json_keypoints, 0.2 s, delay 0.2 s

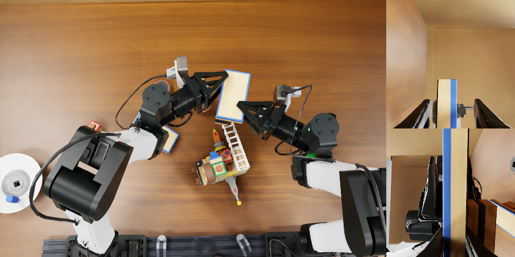R 318 -89 182, 50 87 -1, -1 -1 -100, 16. L 388 -45 185, 50 -86 1, 1 1 100, 37. Camera 33 30 903, 31 0 -95, -2 -100 0
{"right": {"points": [258.4, -192.8, 183.4, 318.1, -88.4, 199.7, 317.7, -88.7, 163.8]}, "left": {"points": [328.0, 58.6, 184.7, 388.5, -44.9, 214.0, 388.1, -45.5, 156.9]}}

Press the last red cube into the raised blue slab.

{"right": {"points": [258.5, -192.8, 183.4, 318.1, -88.5, 194.0, 317.7, -88.7, 169.4]}, "left": {"points": [317.5, 109.2, 188.3, 382.9, 6.9, 210.9, 383.8, 11.2, 152.9]}}
